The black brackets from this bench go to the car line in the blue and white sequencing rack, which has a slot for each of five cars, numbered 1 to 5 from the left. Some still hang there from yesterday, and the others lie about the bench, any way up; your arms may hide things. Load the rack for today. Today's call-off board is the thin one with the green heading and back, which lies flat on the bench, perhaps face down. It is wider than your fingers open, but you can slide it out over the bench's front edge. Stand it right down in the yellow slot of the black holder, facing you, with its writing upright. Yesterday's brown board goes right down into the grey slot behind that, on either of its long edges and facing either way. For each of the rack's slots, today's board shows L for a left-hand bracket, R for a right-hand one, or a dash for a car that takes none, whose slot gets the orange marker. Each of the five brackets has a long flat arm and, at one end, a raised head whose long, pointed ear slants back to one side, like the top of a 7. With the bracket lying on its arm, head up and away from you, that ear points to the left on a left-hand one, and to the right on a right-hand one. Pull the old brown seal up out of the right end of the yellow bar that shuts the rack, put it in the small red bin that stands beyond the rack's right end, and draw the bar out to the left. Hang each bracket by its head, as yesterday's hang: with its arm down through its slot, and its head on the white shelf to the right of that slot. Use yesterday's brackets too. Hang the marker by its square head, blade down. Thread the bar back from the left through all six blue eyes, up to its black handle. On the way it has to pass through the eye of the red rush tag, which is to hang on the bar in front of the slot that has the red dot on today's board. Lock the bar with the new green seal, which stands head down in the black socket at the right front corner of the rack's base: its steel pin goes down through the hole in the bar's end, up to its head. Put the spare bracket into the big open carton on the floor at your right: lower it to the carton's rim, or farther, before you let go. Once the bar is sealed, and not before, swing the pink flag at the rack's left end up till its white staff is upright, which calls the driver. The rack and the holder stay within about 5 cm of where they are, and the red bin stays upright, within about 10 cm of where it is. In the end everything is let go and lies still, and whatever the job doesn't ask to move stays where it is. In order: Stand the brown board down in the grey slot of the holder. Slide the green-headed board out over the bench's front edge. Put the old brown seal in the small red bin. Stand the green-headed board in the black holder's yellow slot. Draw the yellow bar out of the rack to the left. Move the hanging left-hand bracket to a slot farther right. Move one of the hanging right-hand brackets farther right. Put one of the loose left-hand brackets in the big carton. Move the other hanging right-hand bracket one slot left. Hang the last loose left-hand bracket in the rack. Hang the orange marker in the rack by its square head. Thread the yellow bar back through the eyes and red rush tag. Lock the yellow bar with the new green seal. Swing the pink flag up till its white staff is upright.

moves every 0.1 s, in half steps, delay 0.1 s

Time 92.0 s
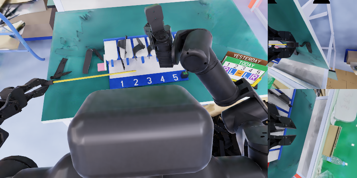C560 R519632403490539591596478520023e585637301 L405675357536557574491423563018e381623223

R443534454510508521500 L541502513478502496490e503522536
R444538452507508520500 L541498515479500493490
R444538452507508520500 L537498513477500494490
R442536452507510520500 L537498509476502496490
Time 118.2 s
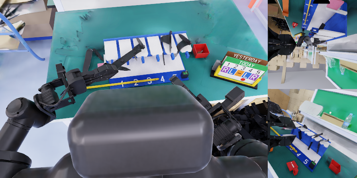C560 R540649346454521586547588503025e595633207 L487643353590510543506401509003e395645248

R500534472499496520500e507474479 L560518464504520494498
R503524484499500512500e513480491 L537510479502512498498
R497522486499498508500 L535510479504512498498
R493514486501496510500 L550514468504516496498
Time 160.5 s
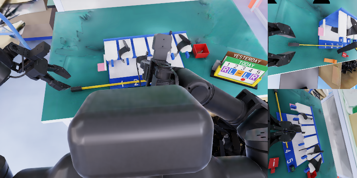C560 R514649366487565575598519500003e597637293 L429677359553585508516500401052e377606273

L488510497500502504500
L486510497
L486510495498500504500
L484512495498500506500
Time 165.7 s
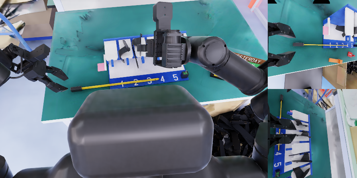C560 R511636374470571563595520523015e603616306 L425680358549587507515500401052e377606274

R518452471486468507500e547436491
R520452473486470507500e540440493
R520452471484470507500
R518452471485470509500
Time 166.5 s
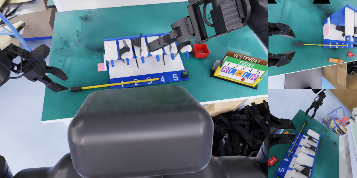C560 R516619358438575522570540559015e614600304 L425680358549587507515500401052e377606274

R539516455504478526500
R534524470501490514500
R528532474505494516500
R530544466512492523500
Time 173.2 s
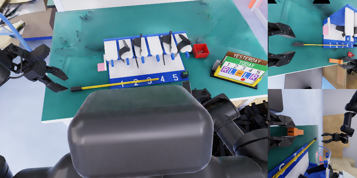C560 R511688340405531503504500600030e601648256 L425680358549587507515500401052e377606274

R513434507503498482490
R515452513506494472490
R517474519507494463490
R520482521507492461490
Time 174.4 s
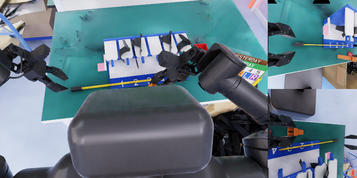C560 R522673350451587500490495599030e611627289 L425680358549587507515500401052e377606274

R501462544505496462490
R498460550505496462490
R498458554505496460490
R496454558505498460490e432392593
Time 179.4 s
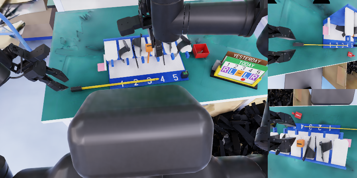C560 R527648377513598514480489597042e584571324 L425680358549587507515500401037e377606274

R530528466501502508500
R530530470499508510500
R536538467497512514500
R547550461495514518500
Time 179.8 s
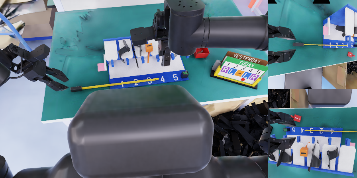C560 R534654371506599515485486598042e596577319 L425680358549587507515500401037e377606274

R530532474497510512500
R528536474493510511500e536522475
R528546472493512513500e542528469
R542556467491516515500
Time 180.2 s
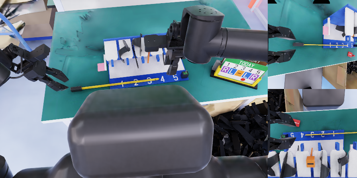C560 R540662365498599512494488599042e606585313 L425680358549587507515500401037e377606274

R524538476493510511500
R523536480492508507500
R519538481495508508500
R525540478493510509500
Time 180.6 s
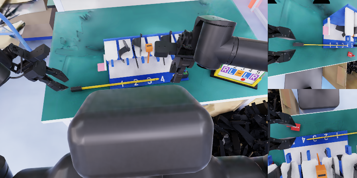C560 R546670361491599507502493600042e613590307 L425680358549587507515500401037e377606274

R519532483494508506500
R515524489496506504500
R513520489496506504500
R511516491496504504500
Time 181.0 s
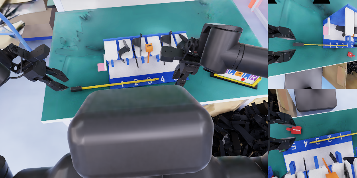C560 R549676357487599504507497600042e617594303 L425680358549587507515500401037e377606274

R510514493
R508512495498504502500
R508512495
R508510495498504502500
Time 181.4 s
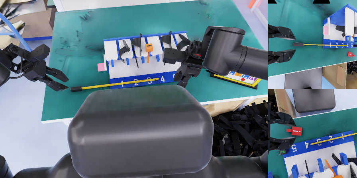C560 R550679356485599503509499600042e618595301 L425680358549587507515500401037e377606274

R508510493
R506508498498502502500
R502504498
hold
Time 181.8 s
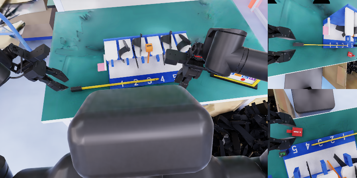C560 R551681355484599502511500599042e619595300 L425680358549587507515500401037e377606274

hold
hold
R500518500500502500518 L508516501
R496536500500506500518 L518532505
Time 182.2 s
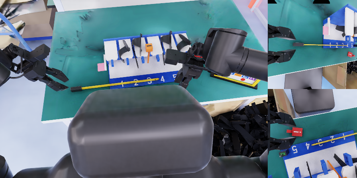C560 R551681356484599502511500599044e619596300 L426680359549587508515500401037e377607274

R494528496498504500513 L514528499
R494524496498502500505 L510524499
R494526502 L510526503
R494530498500502500500 L514528499500502498500
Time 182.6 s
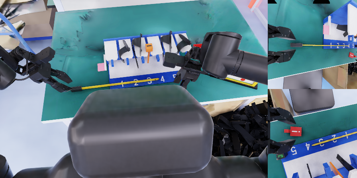C560 R550687356484599502514500599059e618598301 L429685359549587508515500401037e379609275

R496522498 L508522499
R496516496500502500500 L504518500
R496512500 L506516500
R496514498498502500500 L504514500
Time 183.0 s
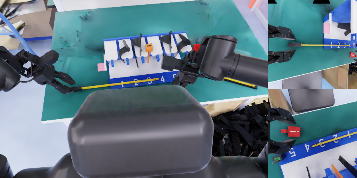C560 R550691356484599503515499599059e617600301 L431689360550586507514500401037e380611276

R496512500 L504514500
R496512500 L504514500
R496512500500502500500 L506514500
R498510500 L502510500
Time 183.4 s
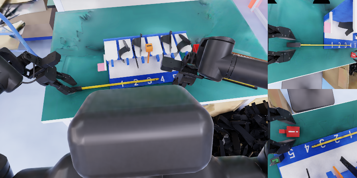C560 R549693356484599502516500599059e616602302 L432691360550586507514500401037e381612277

R498504498 L500506500
L498504500
hold
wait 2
R498500500500500500460 L500502498500500500463
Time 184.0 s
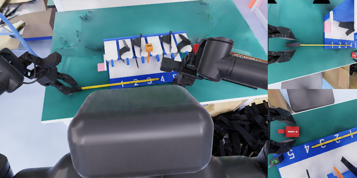C560 R549694355484599502517500599059e616602302 L432692360550586507514500401037e381612277

R500500500500500500460 L500502500500500500463
R500500500500500500460 L500500500500500500474
R500500500502500500460 L500500500500500500483
R500500500502500500460 L500500500500500500483
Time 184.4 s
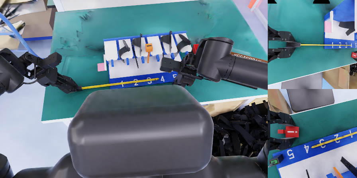C560 R549694356484599503517500599042e616602302 L432692360550586507514500401018e381612277

R502500500500500500460 L500500500500500500483
hold
hold
hold
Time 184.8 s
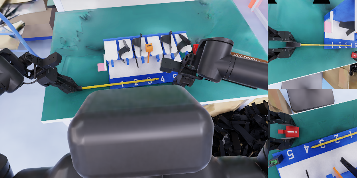C560 R549694355484599503517500599042e616602302 L432692360550586507514500401018e381612277

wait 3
R500474500 L492474499
R500450500 L486450499
R498438506502490502490 L470430498504504496490
R499440510506482502490 L459428493507510491490
R501470516510472501490 L459452487513518485490
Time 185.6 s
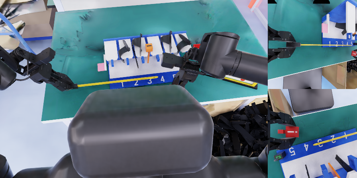C560 R549685356483599503512499599042e617598301 L428683358552585506511501401018e379609275

R499496514510464501490 L473474484517524481490
R507512510508462499490 L476490478515526479490
R507512512508464499490 L477488482515524479490
R507512514508464499490 L477490484515524479490
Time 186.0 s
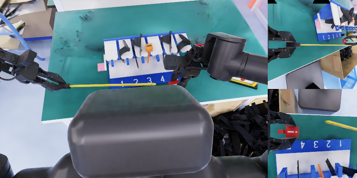C560 R549683359481598506486491599042e620595298 L423676354564576505493512401018e378609273

R505512514510464499490 L477490482517524479490
R505510514512464499490 L471488484521522480490
R503508512512464497490 L465486486523520482490
R501504512514466493490 L461486493529512484490
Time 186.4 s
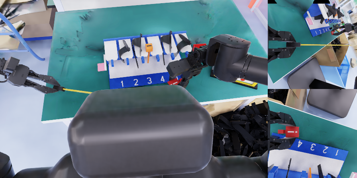C560 R549685362480598509459483590042e622595297 L419673350576565501477528407018e382615278

R499502512516468493490 L458486495533506486490
R495498510519468491490 L450488498533498492490
R497496510521470488490 L452488505536492495490
R492494507523472488490 L450486506536486499490
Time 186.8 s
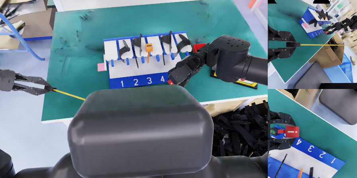C560 R549686365483597517438476575042e622594296 L410670348581557512476551417018e387620281

R490492507525474486490 L455488509534480500490
R488488501527476484490 L452490505532478502490
R488486501527478484490 L454490507530478504490
R488486499527480484490 L452488507530480504490
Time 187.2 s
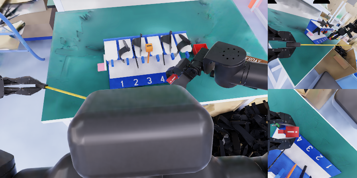C560 R548683367489593534423471556042e623594295 L401668351577552537486571430018e383620275

R488486501529482484490e503516490 L457484509532480502490
R486486499529482484490e503518490 L455486511532476502490
R486490497527482486490 L451478510534476502490
R488490497529482484490 L455474509534478502490
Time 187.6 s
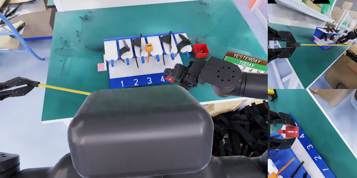C560 R546680369494584553412470538041e623596294 L392667353568543559494584446018e379618266

R490492497529484484490 L457478511532480502490
R486492495527482484490 L459480509532480504490
R486492495527482484490 L459480511534478502490
R488490497527482484490 L460482507534478502490
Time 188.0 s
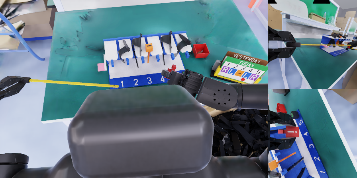C560 R544676370496570571405475519041e623599293 L383664355557528577499594467018e377620254

R488492495527482484490 L458480507534478502490
R486492497527482484490 L460480507532480502490e511522459
R488494497527482482490 L461480509530480502490e512520467
R490492501529482482490 L472490504522486502490
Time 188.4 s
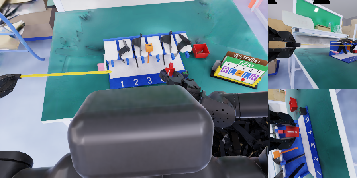C560 R542672371493554584401485502041e623601293 L375661357543508590501600491018e380626245

R488492499529482484490 L480492503516490501490
R489498515521488486490 L488490505508494501490
R490500529513492491490 L498494502
R490496533512494493490e492512507 L500494500
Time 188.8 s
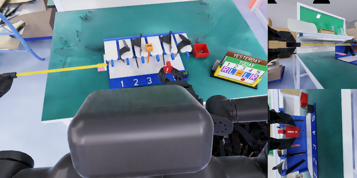C560 R540670373489538592401497489041e622603293 L371660357538501593500600499018e381628242

R494494525508496495490e496510500 L500496500
R493498519 L500496500
R493498519 L500496502
R495498516
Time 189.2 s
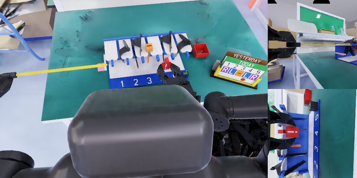C560 R539670378487535593401500487041e620605295 L371660357537501593500600500018e381628242

R495498514
R495498514
R495498514
R495496514
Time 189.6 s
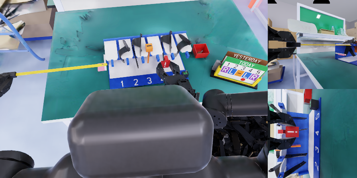C560 R538670381487535593401500487042e620605296 L371659357537500593500600500018e381628242

R497496510
R496496506
R498498502
hold
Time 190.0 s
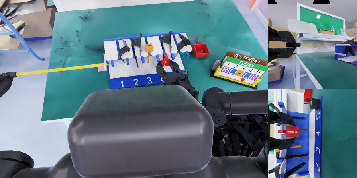C560 R538670382487535593401500487042e619605296 L371659358538500593500600500018e381629242

R496498502
R496498502
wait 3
R500500500504498500490 L504500502
R500500498508496499490 L508502505500500498490
R500504496508498501490 L510500505
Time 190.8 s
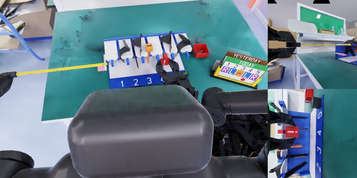C560 R538669383486532594401500486042e619605296 L372660358537500593500600500018e382629242

R500504496 L510500503
R500504496 L512498501
L514500501
L514498501
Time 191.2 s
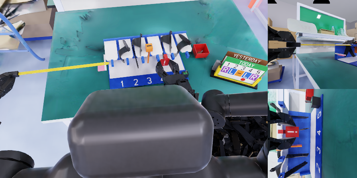C560 R538669383486530594401500485042e619606296 L374660359537500593501600500018e382630241

L510498499
L508498499
L510500501
L514500501
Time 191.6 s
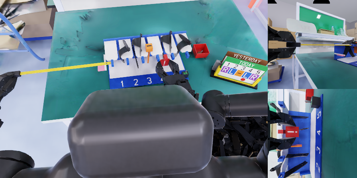C560 R537669382486530594401500485042e619606296 L375660359537500593501600500018e383631240

L514498501
L510498501
L508498501
L510498501
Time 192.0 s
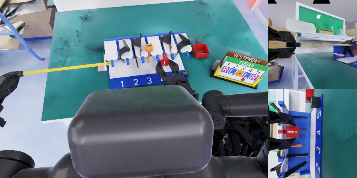C560 R537669382486530594401500485042e619606296 L378660359537500593501600500018e384632239

L512498501
L512498501
L510498499
L510498499
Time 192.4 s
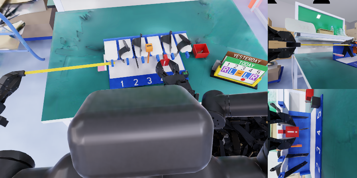C560 R538669382486530594401500485042e619606296 L380660359537500593501600500018e385633238

L510498501
L512498501
L514498501
L508500499
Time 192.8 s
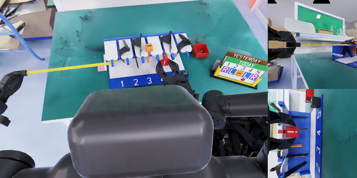C560 R538669382486530594401500485042e619606296 L382660360537500593501600500018e386634237

hold
hold
hold
L526498504
L551498506
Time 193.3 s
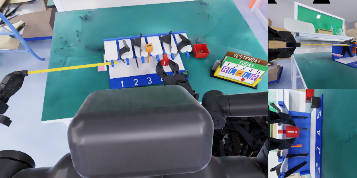C560 R538669382486530594401500485042e619606296 L383660360537500593501600500018e387636236

L569498507
L573498509
L548498505
L548498505
